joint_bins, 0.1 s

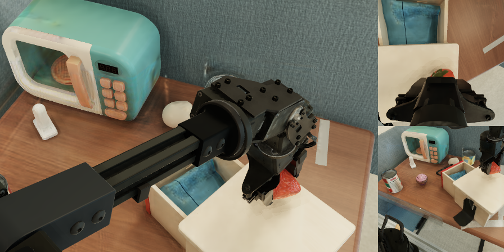R joints -23 7 12 3 58 -93, 321 -134 140, 18 -8 -98, 90 -40 20, 37. Camera 10 -153 596, 59 24 -77, 38 -93 0

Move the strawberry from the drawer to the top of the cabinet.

128 128 128 128 128 128 159
